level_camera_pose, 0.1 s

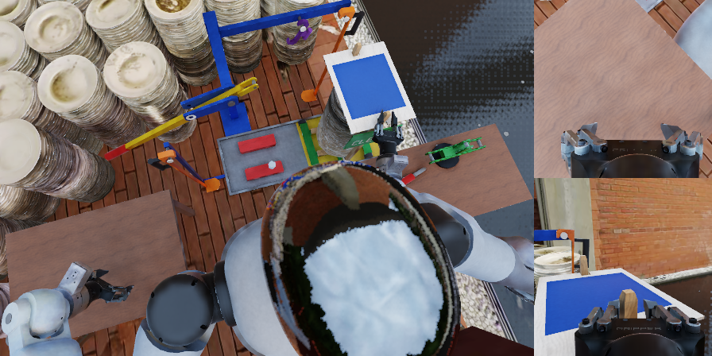R 402 907 441, 15 17 97, 99 0 -15, 33. L -435 918 -89, 6 99 13, 89 0 -46, 89. Camera 1474, 0 97 23, 100 0 0
R601727360515517597599500485033 L391730228506599513589500454089

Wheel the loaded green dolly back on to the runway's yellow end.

R604727361518517597598500482032 L391730228506599513589500454088
